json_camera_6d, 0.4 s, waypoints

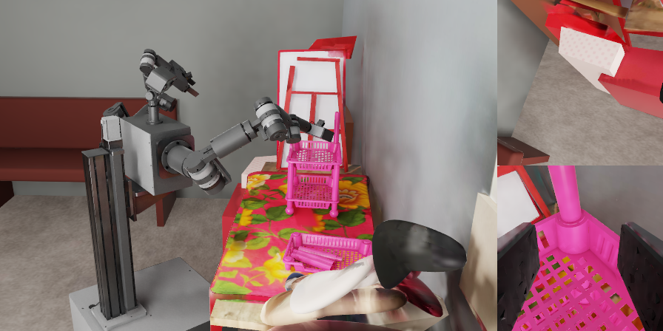R 332 -127 2184, 58 17 79, 73 32 -60, 40. L -276 -389 2552, 62 42 66, 25 69 -68, 86. Base. Head -47 33. Camera 947, 0 -94 -34
{"right": {"position": [0.332, -0.127, 2.184], "rotation": [0.360, -0.931, -0.065, 0.728, 0.324, -0.604], "gripper": 0.040}, "left": {"position": [-0.276, -0.389, 2.552], "rotation": [0.746, -0.583, -0.322, 0.249, 0.693, -0.677], "gripper": 0.086}, "base": [0.000, 0.000, 0.000], "head": [-0.819, 0.580]}

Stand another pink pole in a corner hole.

{"right": {"position": [0.302, -0.099, 2.077], "rotation": [0.700, -0.710, -0.072, 0.567, 0.614, -0.549], "gripper": 0.039}, "left": {"position": [-0.276, -0.390, 2.552], "rotation": [0.747, -0.581, -0.324, 0.247, 0.695, -0.676], "gripper": 0.086}, "base": [0.000, 0.000, 0.000], "head": [-0.816, 0.578]}
